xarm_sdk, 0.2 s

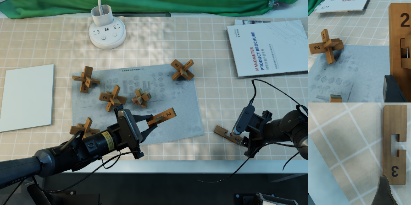R 210 -269 49, 16 27 -95, 88 -47 2, 44. L 216 16 140, 51 -76 -41, -86 -42 -29, 24. Camera -21 -4 855, 38 1 -92, 2 -100 0
right.set_servo_cartesian([210.0, -268.5, 49.2, 178.9, -18.2, 62.1])
right.set_gripper_position(372)
left.set_servo_cartesian([216.4, 15.5, 139.9, -144.1, -59.9, -95.9])
left.set_gripper_position(208)

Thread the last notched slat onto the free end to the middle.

right.set_servo_cartesian([206.9, -266.5, 46.3, 180.0, -18.1, 62.2])
right.set_gripper_position(374)
left.set_servo_cartesian([216.3, 14.4, 143.3, -141.5, -60.9, -98.7])
left.set_gripper_position(0)
